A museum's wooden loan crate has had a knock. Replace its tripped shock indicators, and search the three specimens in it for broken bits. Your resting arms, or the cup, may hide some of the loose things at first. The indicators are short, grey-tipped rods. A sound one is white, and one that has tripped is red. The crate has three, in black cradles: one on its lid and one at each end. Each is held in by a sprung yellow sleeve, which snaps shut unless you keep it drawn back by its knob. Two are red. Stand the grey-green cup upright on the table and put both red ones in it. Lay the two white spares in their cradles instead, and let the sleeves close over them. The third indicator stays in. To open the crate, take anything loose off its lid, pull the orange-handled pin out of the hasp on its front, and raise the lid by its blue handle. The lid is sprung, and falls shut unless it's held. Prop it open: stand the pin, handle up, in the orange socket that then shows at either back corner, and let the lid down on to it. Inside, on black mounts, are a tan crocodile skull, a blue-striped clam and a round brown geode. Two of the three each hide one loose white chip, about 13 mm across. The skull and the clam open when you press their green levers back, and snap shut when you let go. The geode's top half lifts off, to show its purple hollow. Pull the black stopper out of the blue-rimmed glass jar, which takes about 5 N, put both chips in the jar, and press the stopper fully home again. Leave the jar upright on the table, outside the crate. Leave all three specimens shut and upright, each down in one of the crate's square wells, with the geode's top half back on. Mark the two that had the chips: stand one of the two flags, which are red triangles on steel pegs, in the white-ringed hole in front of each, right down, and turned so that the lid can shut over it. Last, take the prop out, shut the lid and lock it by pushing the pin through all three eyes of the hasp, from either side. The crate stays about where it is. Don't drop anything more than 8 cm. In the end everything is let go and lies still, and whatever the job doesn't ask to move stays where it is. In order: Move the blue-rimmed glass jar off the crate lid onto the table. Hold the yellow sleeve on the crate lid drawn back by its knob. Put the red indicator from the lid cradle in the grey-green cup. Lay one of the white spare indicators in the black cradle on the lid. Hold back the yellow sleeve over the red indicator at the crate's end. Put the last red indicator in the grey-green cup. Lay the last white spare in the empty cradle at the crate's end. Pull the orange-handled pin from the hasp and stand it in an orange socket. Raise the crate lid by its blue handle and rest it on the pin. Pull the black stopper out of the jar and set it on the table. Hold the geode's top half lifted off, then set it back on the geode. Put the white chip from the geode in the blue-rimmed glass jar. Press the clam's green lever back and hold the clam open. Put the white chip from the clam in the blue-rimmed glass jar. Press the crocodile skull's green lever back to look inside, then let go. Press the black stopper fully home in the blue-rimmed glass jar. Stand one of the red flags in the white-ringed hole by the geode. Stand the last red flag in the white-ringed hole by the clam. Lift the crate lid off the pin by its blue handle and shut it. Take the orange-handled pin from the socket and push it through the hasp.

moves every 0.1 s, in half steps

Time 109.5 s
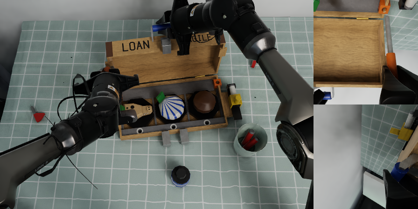C568 R498665366445575536510549413016 L465677344489564576401501485015

R498498502 L514510500
L510506499
R503496504 L508504499500502498490
R503496504 L508504499
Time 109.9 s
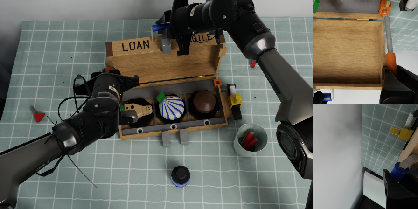C568 R498665366445575536510549414016 L465678344489564576401501485015

R503496504 L508504499
R503496504 L508504499
R503496504 L508504499
R502496502 L508504499
R502496502 L508504499
R502496502 L508504499
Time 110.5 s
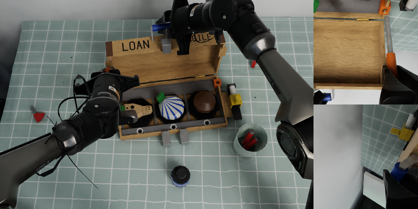C568 R498665366445575537510550414016 L465678344489564576401501485015

R502496502 L508504499
R502496502 L508502499
R502496502 L506500499
R502496502
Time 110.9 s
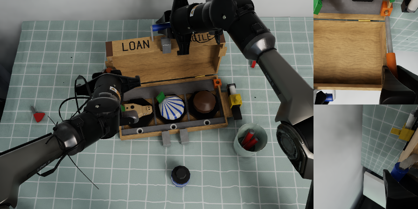C568 R498665366445575537510550414016 L466679344490565576401501486015

R502496502
R502496502
R500498500 L502504500500500502490
L502510498499498504490
L500510498
L498508498
L494502501
